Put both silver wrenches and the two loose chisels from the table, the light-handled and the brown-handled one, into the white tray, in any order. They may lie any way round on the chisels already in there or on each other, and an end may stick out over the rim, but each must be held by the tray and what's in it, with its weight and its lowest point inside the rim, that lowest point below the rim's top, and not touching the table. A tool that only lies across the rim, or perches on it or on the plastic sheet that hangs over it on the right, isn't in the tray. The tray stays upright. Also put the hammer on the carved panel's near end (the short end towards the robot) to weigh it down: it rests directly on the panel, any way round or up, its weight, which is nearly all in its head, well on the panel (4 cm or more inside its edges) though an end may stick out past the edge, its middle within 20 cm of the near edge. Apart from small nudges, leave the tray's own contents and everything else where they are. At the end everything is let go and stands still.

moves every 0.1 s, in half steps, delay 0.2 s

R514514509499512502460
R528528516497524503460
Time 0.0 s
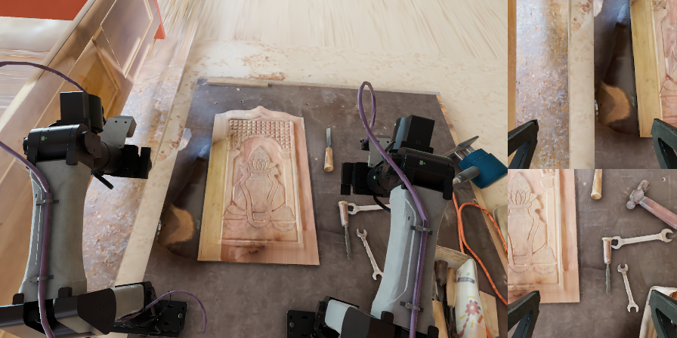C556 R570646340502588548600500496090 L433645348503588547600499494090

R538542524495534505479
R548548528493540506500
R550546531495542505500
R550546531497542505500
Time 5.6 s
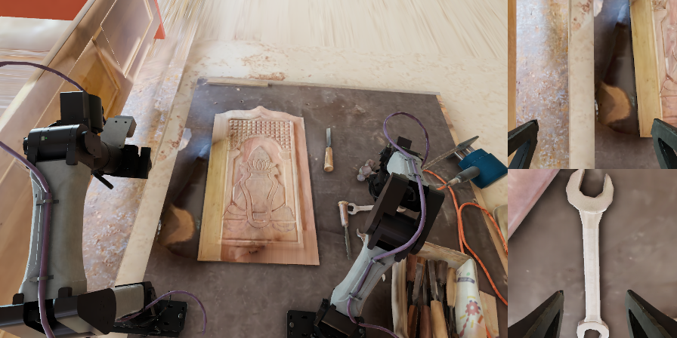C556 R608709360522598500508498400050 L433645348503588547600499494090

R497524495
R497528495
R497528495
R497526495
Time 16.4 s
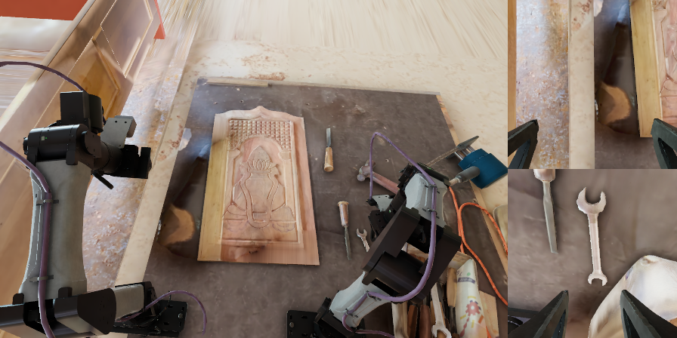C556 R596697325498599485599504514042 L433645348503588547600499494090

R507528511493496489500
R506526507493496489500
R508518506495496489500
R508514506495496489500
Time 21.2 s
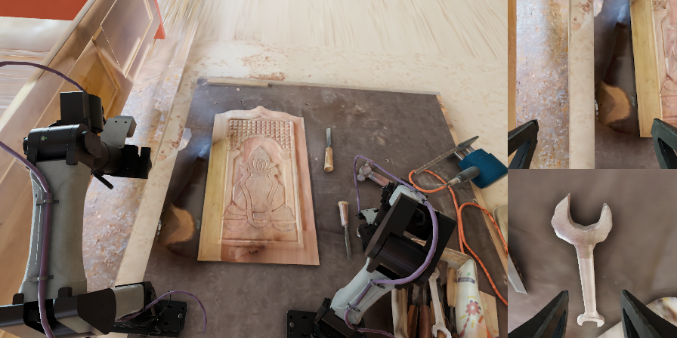C556 R597716324504598480598499518042 L433645348503588547600499494090

R502526491
R500528492
R500528492
R502530491
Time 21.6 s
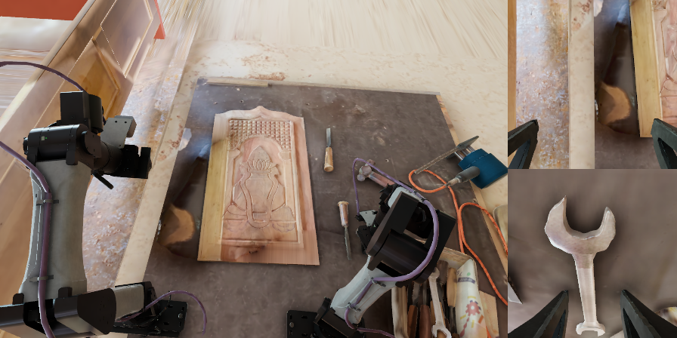C556 R597719324504598480598499518042 L433645348503588547600499494090

R500500500500500500500
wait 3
R500502500500500500460
R500502500500500500460
R502502500500500500480
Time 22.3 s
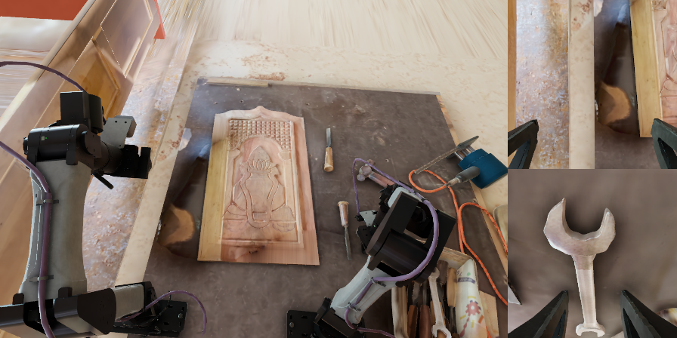C556 R597719323504598480598500518020 L433645348503588547600499494090

R500502500500500500481
R500502500500500500481
R500502500500500500481
R486454501
R470408503
R457364502500508500490
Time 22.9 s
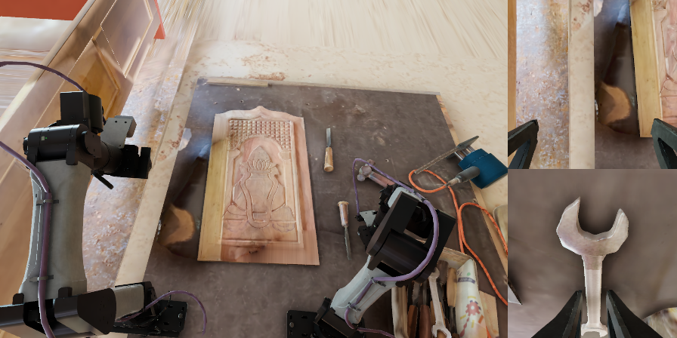C556 R597718323504598480598500518019 L433645348503588547600499494090

R449338502500516498490
R485358471496522501490
R521386440489526505490
R547426421487526507490
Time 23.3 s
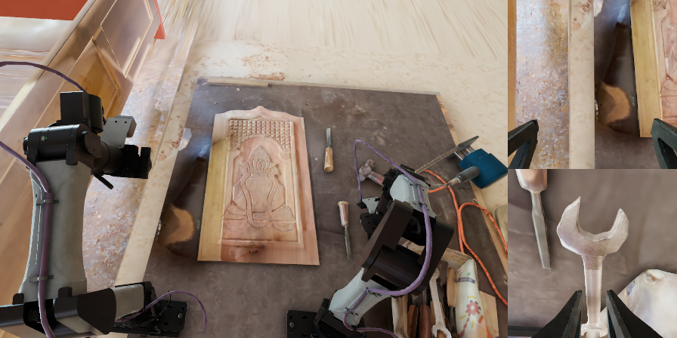C556 R594700327507598483599496516019 L433645348503588547600499494090

R559446420489522507490
R556462433491512504490
R558472441492508502490
R563482444492506502490
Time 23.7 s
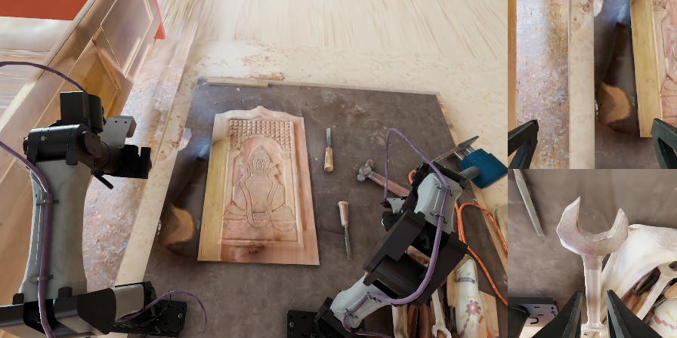C556 R604688317500598479600499498019 L433645348503588547600499494090

R565488446492506502490
R569494445492506502490
R570496447492506502490
R568500447494506501490
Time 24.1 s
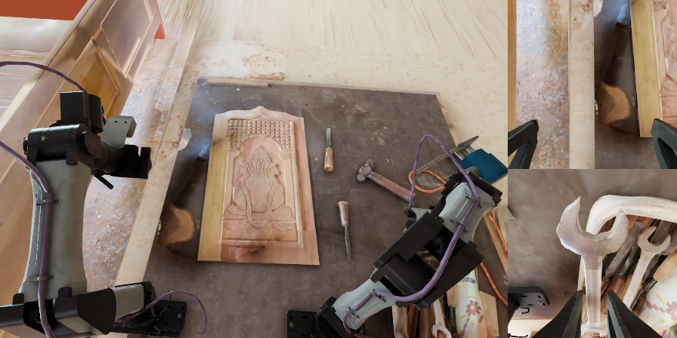C556 R614687310498597478600500491019 L433645348503588547600499494090

R568508447494506501490
R565514446494506499490
R566518450494506499490
R554538460495508497490
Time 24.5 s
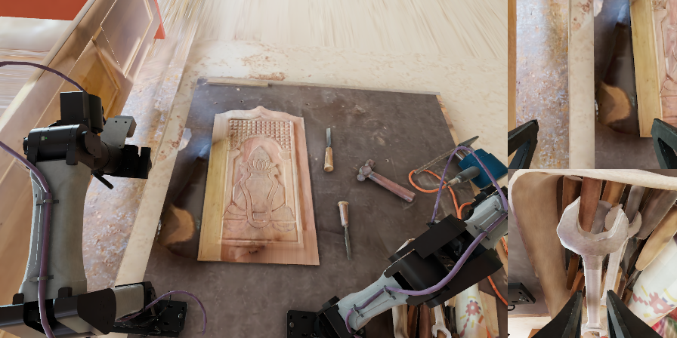C556 R625689302495597476599501483019 L433645348503588547600499494090

R543550471495508497490
R530556481497506497490
R517542486
R511538487
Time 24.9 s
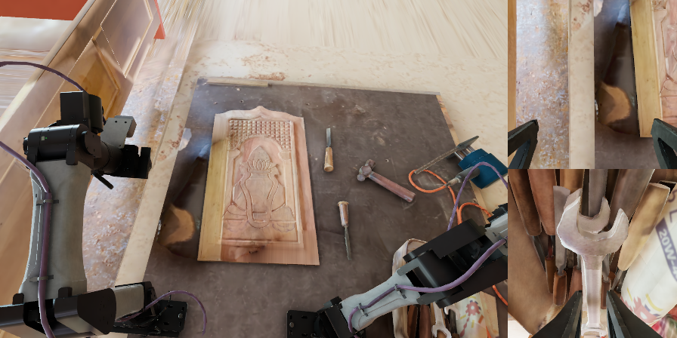C556 R634695296493596474597501477019 L433645348503588547600499494090

R509532488
R507536488
R505534486
R505530488
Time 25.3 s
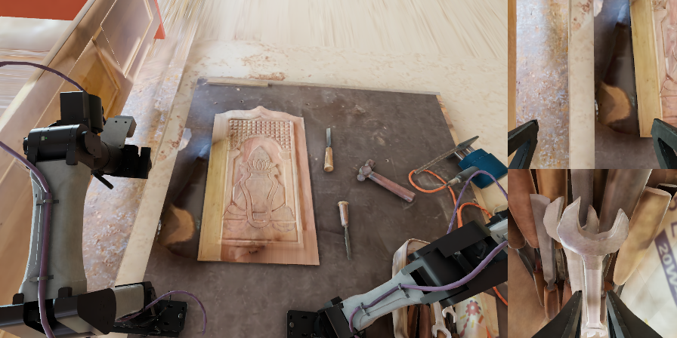C556 R636702295493597475597501475019 L433645348503588547600499494090

R503526487
R498528484
R496530482495500503490
R495534481493500504490
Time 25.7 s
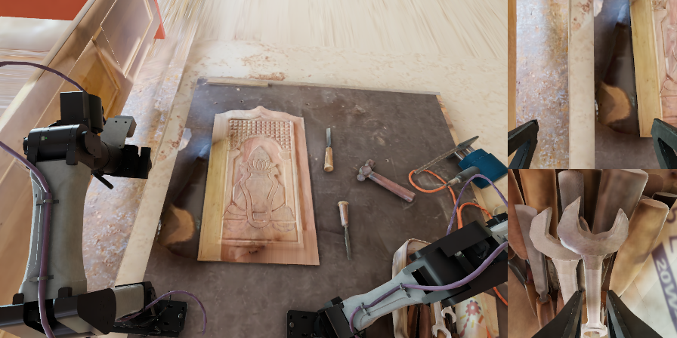C556 R637704296495597476597499476019 L433645348503588547600499494090

R495534481493500504490
R495534481493500504490
R495534481493500504490
R495534481493500504490
R495534481493500504490
R495534481493500504490
R495534481493500504490
R495534481493500504490
R495532481493500504490
R498516490497500503514
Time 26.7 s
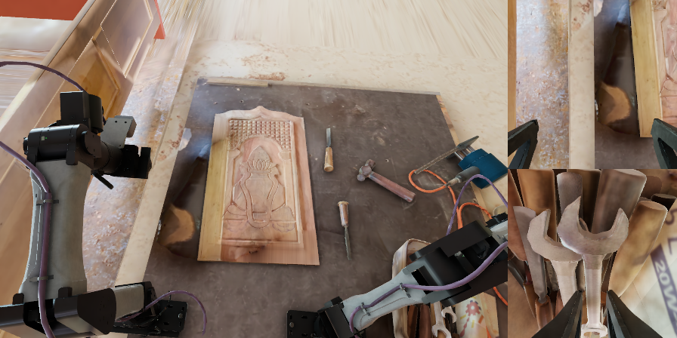C556 R637704296495597476597499476019 L433645348503588547600499494090

R500500500500500500509
R500452500500500500508
R499402496
R485400522504498499500
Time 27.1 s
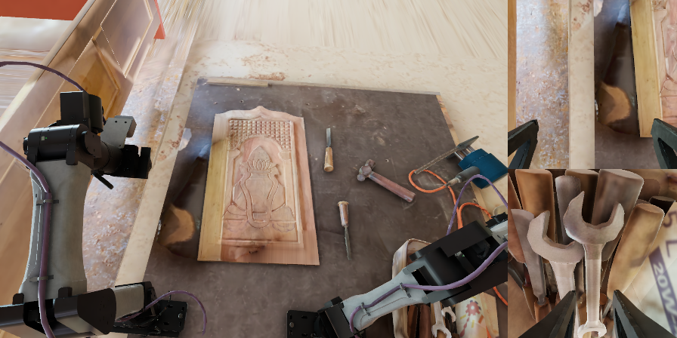C556 R638704296495597476597499476028 L433645348503588547600499494090

R462424546506498501500
R438452558509498504500
R436468577511498504521
R441472582516500498521
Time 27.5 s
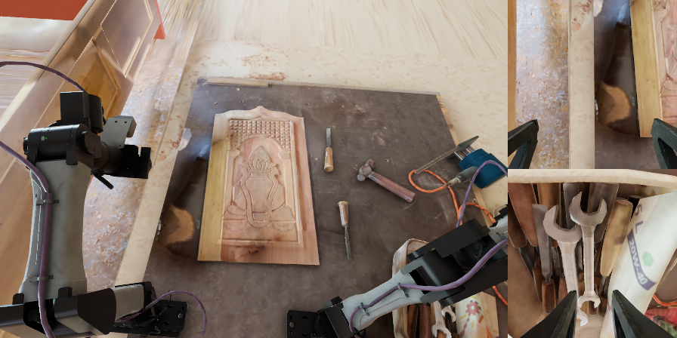C556 R636693301497597477597498478028 L433645348503588547600499494090

R445474581518502496512
R445478581518504496500
R445484581518504498500
R447490580518504498500
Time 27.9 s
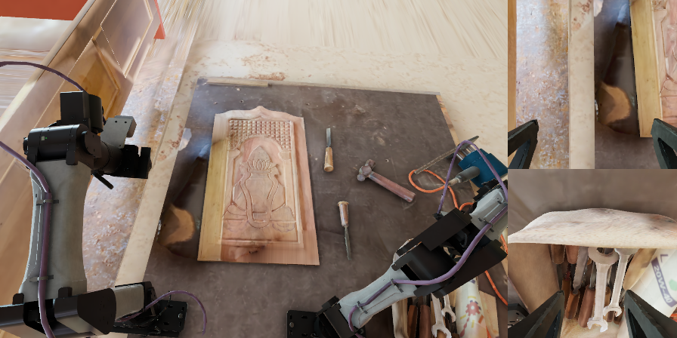C556 R629691314498599483598499480049 L433645348503588547600499494090

R447492582518504498500
R450492584519504495500
R452492585519504495500
R452494585521504495500
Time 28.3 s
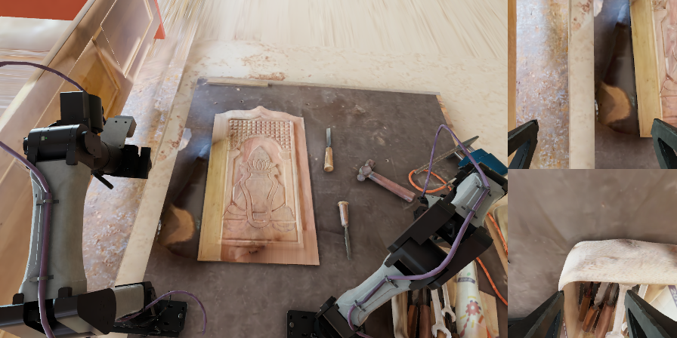C556 R621691327498599488598500481049 L433645348503588547600499494090

R453496587521504495500
R455498587521502495500
R455500587522502497500
R455502589520502497500
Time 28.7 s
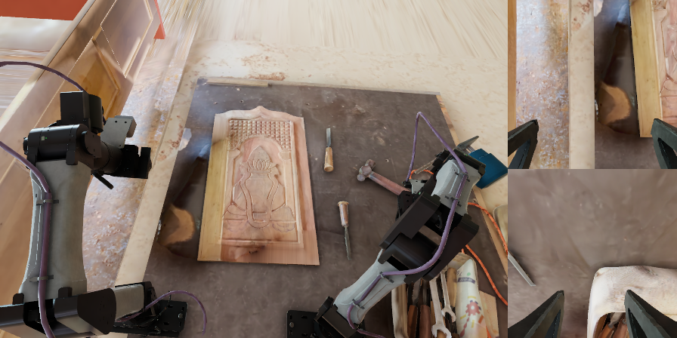C556 R614691339500600495598499482049 L433645348503588547600499494090

R458504590520504497500
R458508594520504497500
R459510598520502499500
R461508597522502499500
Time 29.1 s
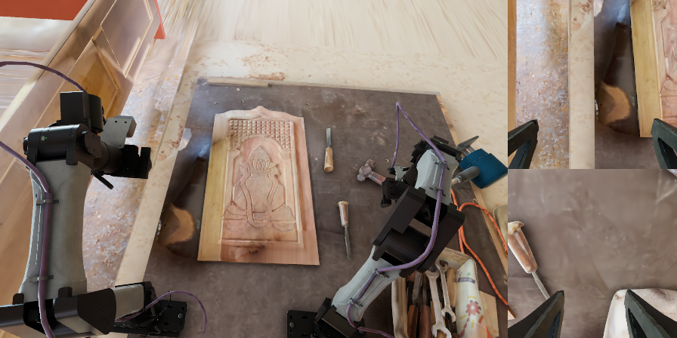C556 R607692349502600501599499483049 L433645348503588547600499494090

R462508599522502497500
R459508598522502497500
R460508600522502497500
R460510600522502499500
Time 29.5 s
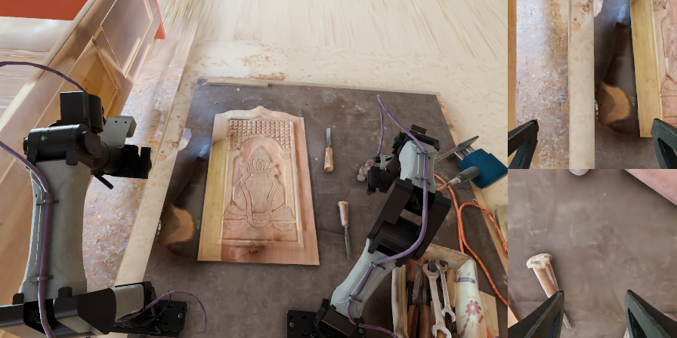C556 R600695362502600507599499484049 L433645348503588547600499494090

R460510600522502499500
R459510598522502499500
R457512598522502499500
R458512600524500498500
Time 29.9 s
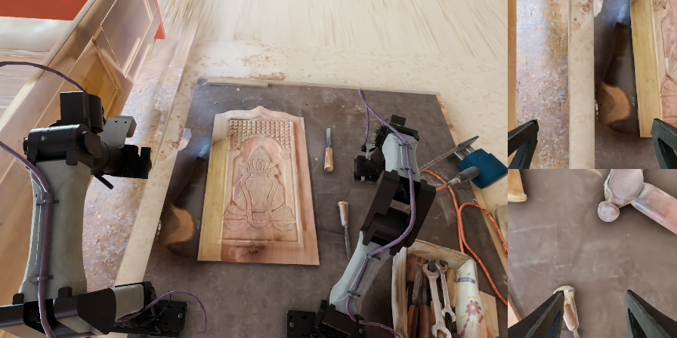C556 R594698374503599513599499485049 L433645348503588547600499494090

R458512600524500498500
R458514600524500498500
R458514602524500498500
R461512596522500497500
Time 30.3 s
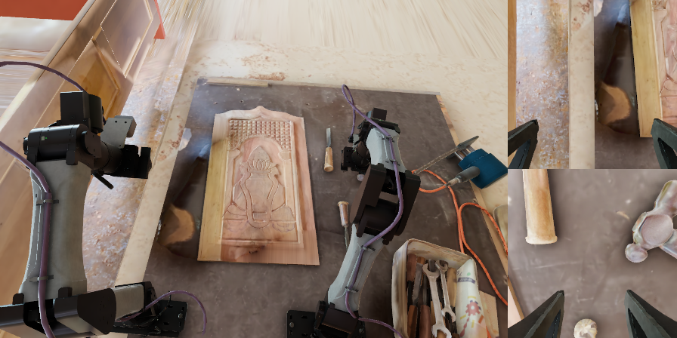C556 R587701386504598520599499486049 L433645348503588547600499494090

R472506574518502498500
R478502565518502498500
R483502557516502498500
R485502557516502498500
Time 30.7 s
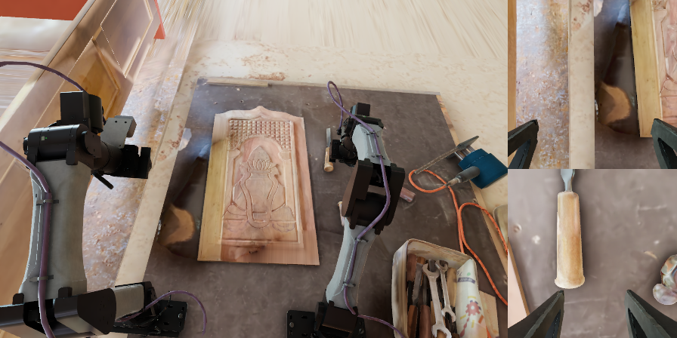C556 R581705397504596526599499487049 L433645348503588547600499494090

R482504554516500496500
R482502547514500497500
R485498542514500497500
R489496542514500497500
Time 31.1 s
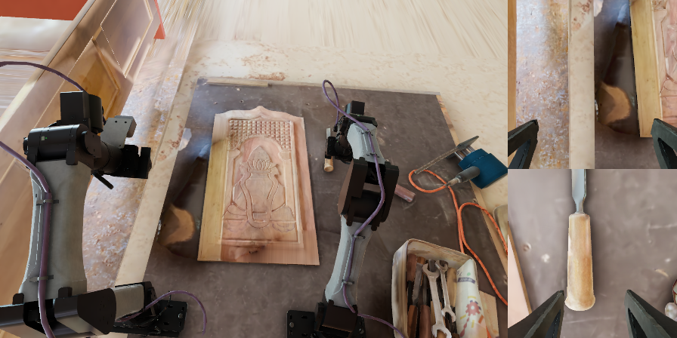C556 R578707402504596529599500487049 L433645348503588547600499494090

R491496539514500497500
R491498539512500497500
R491498539512500497500
R493496532512500497500
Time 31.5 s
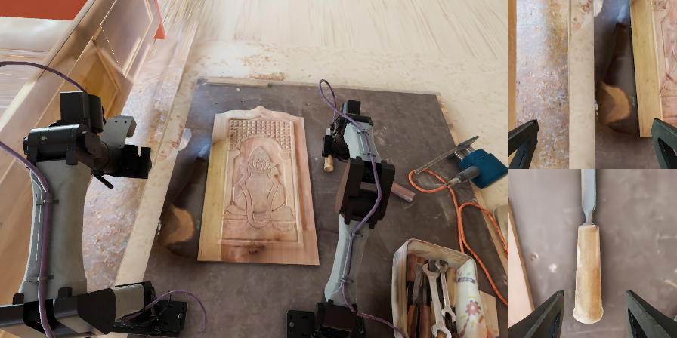C556 R577708405504595531599500487049 L433645348503588547600499494090

R494494526510500498500
R497492523509500496500
R497492521509500496500
R497494521509500496500
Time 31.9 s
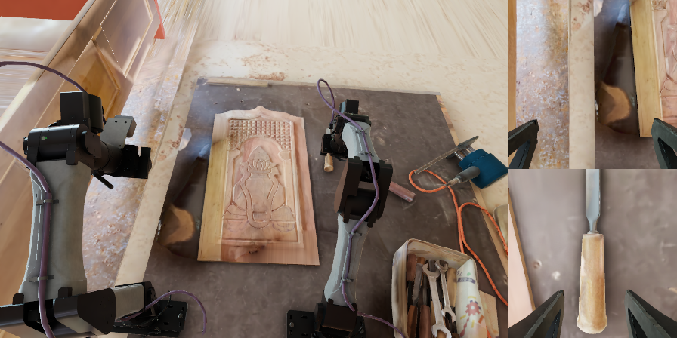C556 R576708407504595532599500487049 L433645348503588547600499494090

R497494521510500498500
R496494517508500498500
R499496513
R499498506
hold
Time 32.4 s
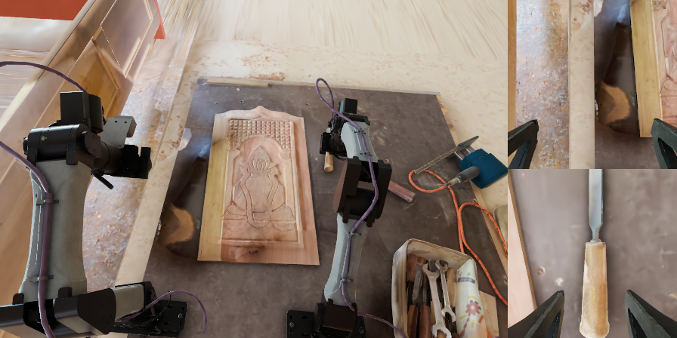C556 R575708409505593535599500488049 L433645348503588547600499494090

hold
hold
hold
R502520508
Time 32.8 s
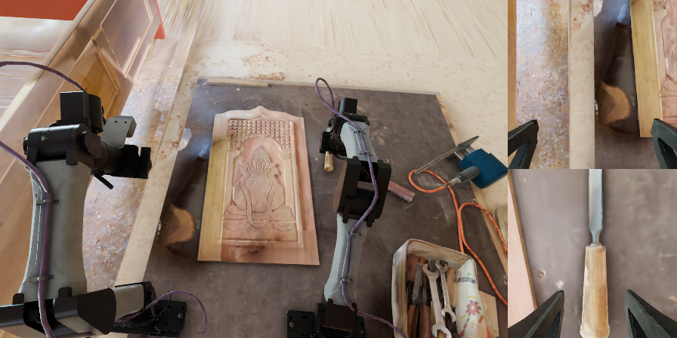C556 R576707410505593536599499487049 L433645348503588547600499494090

R503534512
R506544515
R504532509
R505522511
R505510513
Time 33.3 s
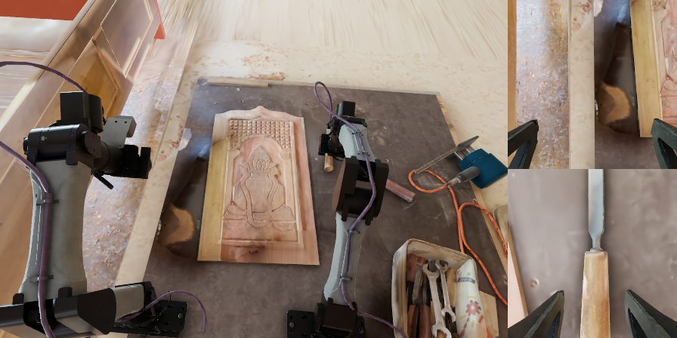C556 R576713411505594535599499487049 L433645348503588547600499494090

R505510513504502499500
R504514509
R504518507
R504518507
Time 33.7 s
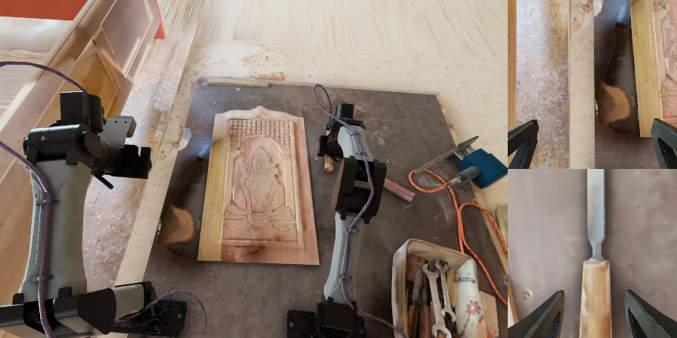C556 R576716413505593535599499487049 L433645348503588547600499494090

R504516509
R504510507
R503510503
R503510497
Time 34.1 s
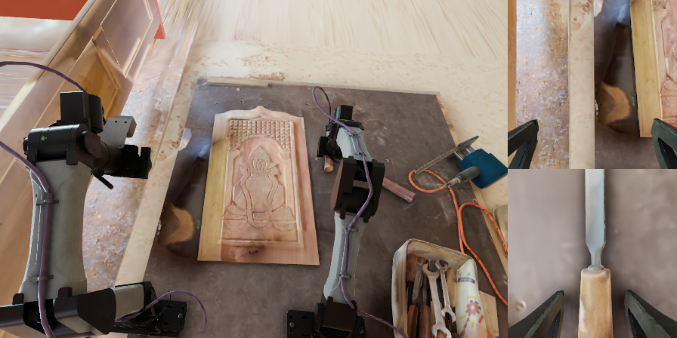C556 R576718414506593536599499487049 L433645348503588547600499494090

R503510495
R503510495
R503510495
R503510495
R503510495
R503510495
R503510495
R501508496
R501508496
R499508496496500501460
R499508496496500501460
R501510494496500501469
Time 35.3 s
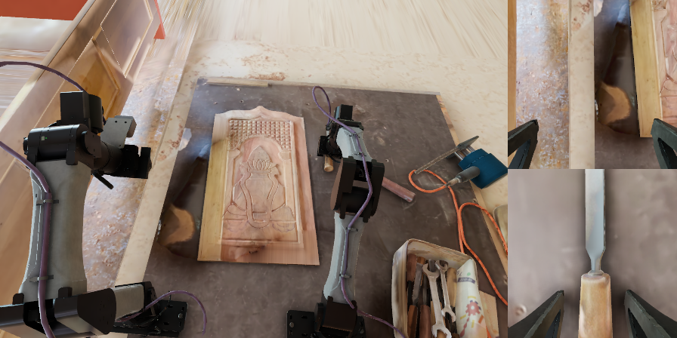C556 R576718415505593537599499487040 L433645348503588547600499494090

R500510490496500501476
R500510490496500501476
R498510490496500501476
R498460490
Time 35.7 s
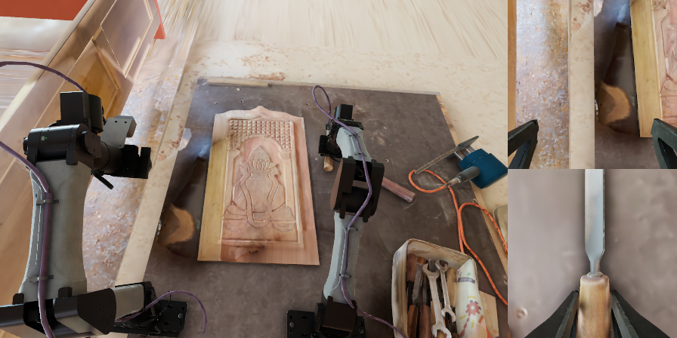C556 R576718415506593537599499487025 L433645348503588547600499494090

R498412490
R498362492500500500490
R500322500510502498490
R500352502512502497490
R509366469508502498490
R516372437500504500490
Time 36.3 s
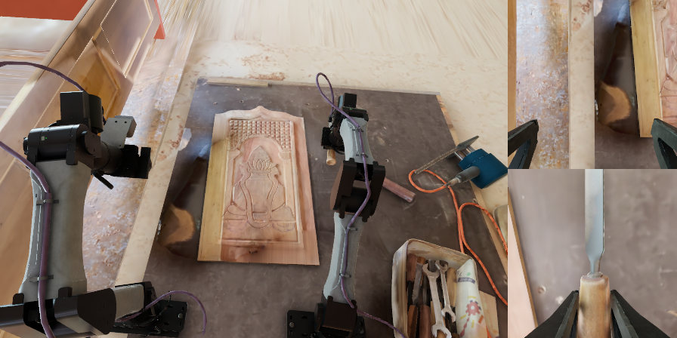C556 R576705415505593535599499487025 L433645348503588547600499494090

R521366421
R522362452514502499490
R524366453518502498490
R521380458518500498490
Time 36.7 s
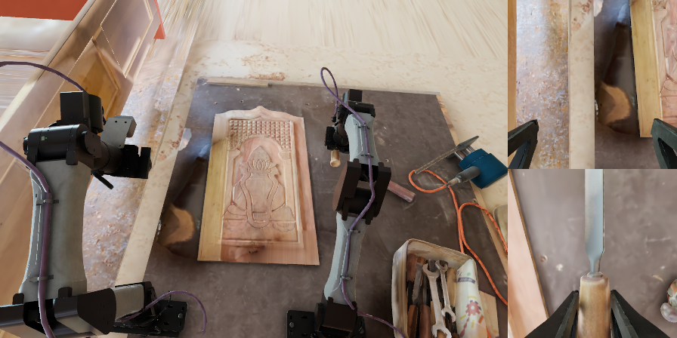C556 R578697404505596527599499484025 L433645348503588547600499494090

R521396440514498499490
R525396432516498498490
R528392434520498497490
R527392438524498496490
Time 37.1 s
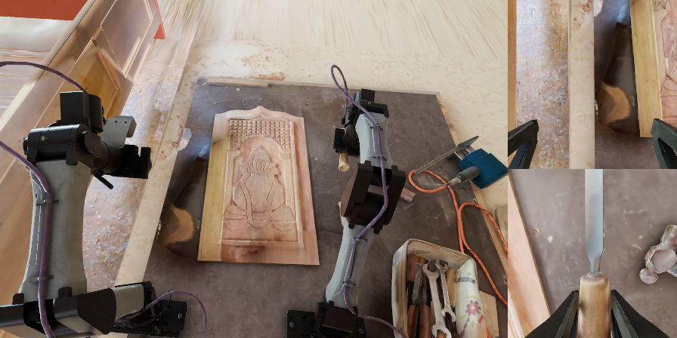C556 R581692395505597524599499483025 L433645348503588547600499494090

R523398441526498496490
R521406442526496496490
R523412441524496496490
R525416439524496496490
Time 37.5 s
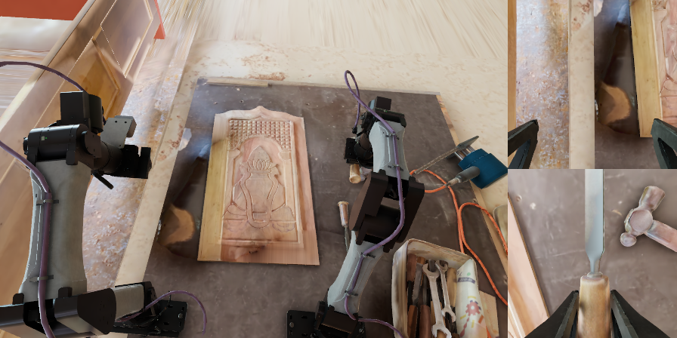C556 R586687381506597523598498481025 L433645348503588547600499494090

R523422439524496496490
R522426435524496496490
R522428435524496496490
R521432440524496496490
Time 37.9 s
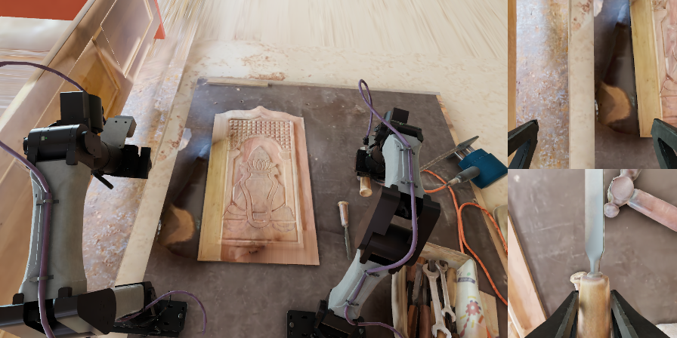C556 R590683366506597523598499480025 L433645348503588547600499494090

R520436438522496497490
R520440436521494495490
R517444434519494495490
R519446432519494495490
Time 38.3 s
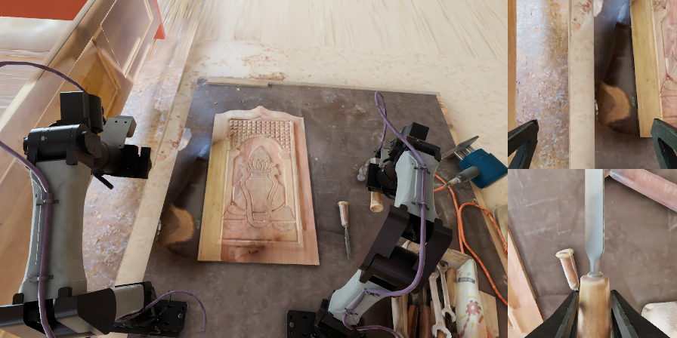C556 R594681355506597524598499478025 L433645348503588547600499494090

R518448430519494495490
R517454430518492496490
R514458427517492494490
R512462427515492494490
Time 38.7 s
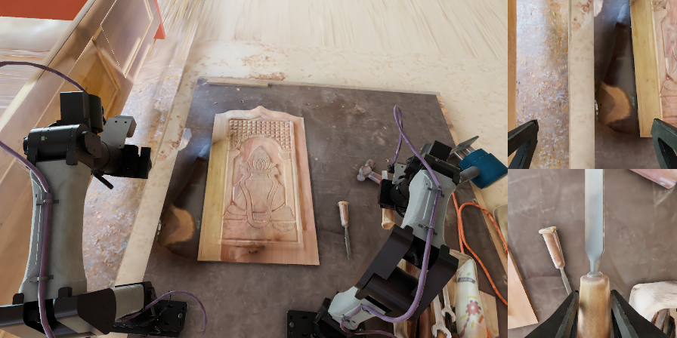C556 R599680342506597525597500476025 L433645348503588547600499494090

R510464430515492494490
R512466429515490494490
R512470429515490494490
R510472430515490494490
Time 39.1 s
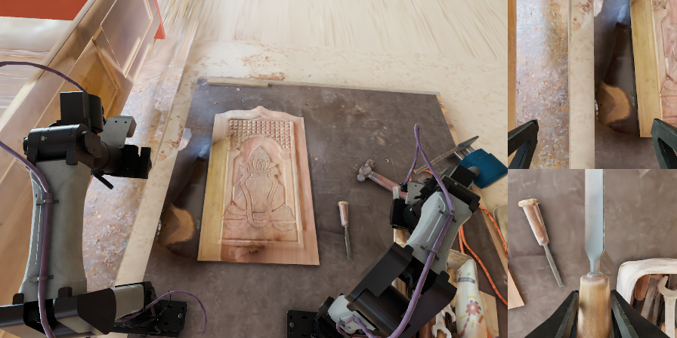C556 R603680328506597525597500474025 L433645348503588547600499494090

R510476430515490492490
R511478432515488492490
R509480434515488492490
R510484436514488490490
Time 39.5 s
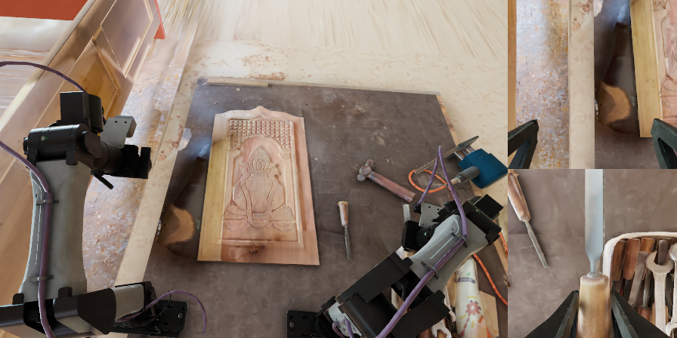C556 R607682314506597525596502473025 L433645348503588547600499494090

R510488436514488490490
R510488438512488491490
R513494441512488489490
R513500441512488489490
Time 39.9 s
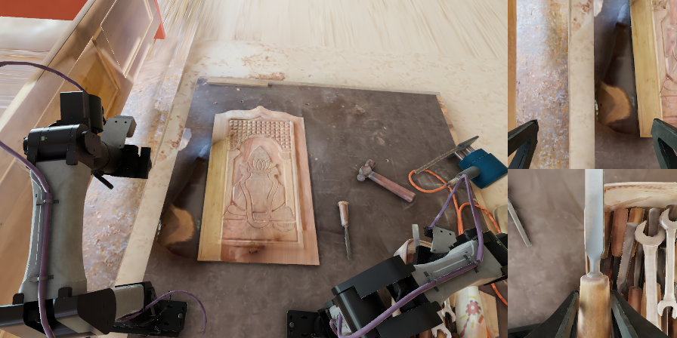C556 R611685301505597526596503471025 L433645348503588547600499494090

R512506446512488489490
R514524462512488489490
R513542478509488488490
R512530497509488488490
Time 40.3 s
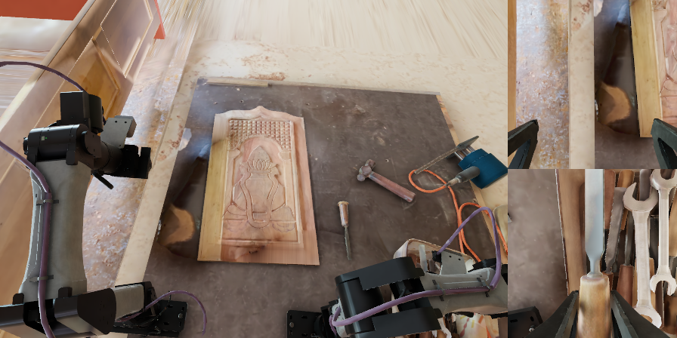C556 R613690287504596526596504471025 L433645348503588547600499494090

R516526500511492485490
R523520503510494481490
R520526499510496483490
R517512504509496486490
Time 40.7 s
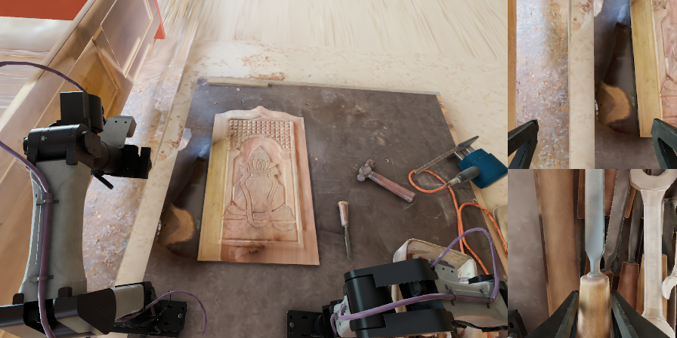C556 R613700284503596527596504474025 L433645348503588547600499494090

R522504507509496486490
R521500510509496486490
R516504508509496488490
R512502507509498488490
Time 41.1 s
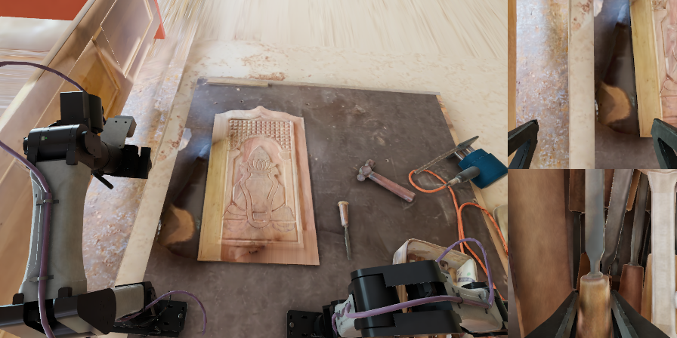C556 R614705283504596527597503474025 L433645348503588547600499494090

R514498509509498488490
R514494509509498488490
R515496505507498488490
R513500503506500490490
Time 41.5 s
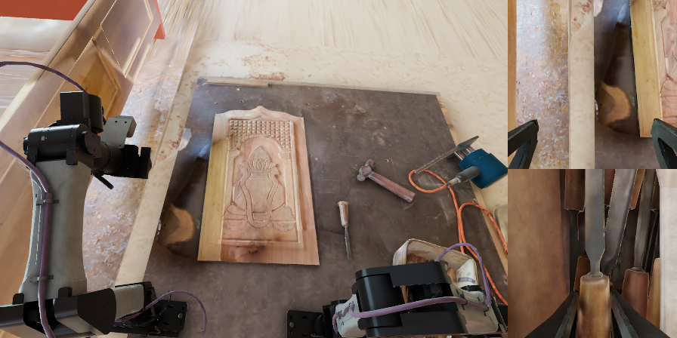C556 R614708283504596528597503475025 L433645348503588547600499494090

R511500502504500491490
R509500502504498491490
R509500502504498491490
R509500502504498491490
